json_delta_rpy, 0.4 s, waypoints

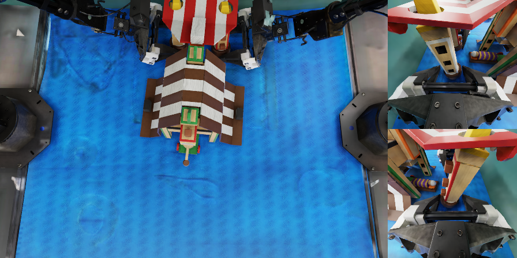R 230 -64 17, -3 91 -41, 100 3 0, 62. L 244 52 19, -2 -91 -41, -100 2 0, 62. Camera -138 9 678, 20 0 -98, 1 -100 0

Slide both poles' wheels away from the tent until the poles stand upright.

{"right": {"position": {"x": 5.9, "y": 0.9, "z": 2.0}, "rotation": {"roll": 0.5, "pitch": -0.6, "yaw": -0.4}, "grip": 1.00}, "left": {"position": {"x": -0.3, "y": 0.1, "z": -0.4}, "rotation": {"roll": 0.1, "pitch": -0.1, "yaw": -0.1}, "grip": 1.00}}
